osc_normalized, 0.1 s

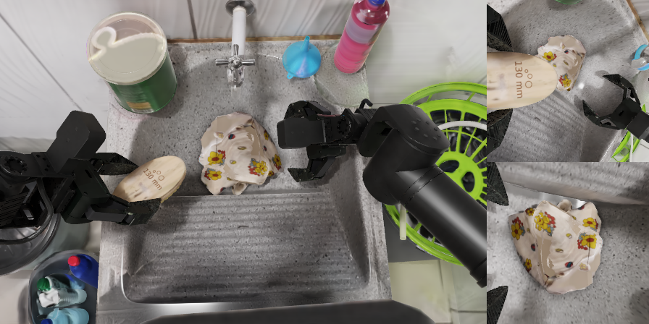R 439 -81 -90, 15 46 -88, 98 6 20, 95. L 323 164 78, 21 -56 -80, -80 -57 19, 69. Camera 153 11 822, 27 -1 -96, -2 -100 0

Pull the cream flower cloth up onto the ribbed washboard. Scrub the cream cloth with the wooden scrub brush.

[0.000, 0.000, 0.000, 0.000, 0.000, 0.000, -1.00, -0.004, -0.001, -0.015, 0.003, 0.006, 0.011, 0.40]
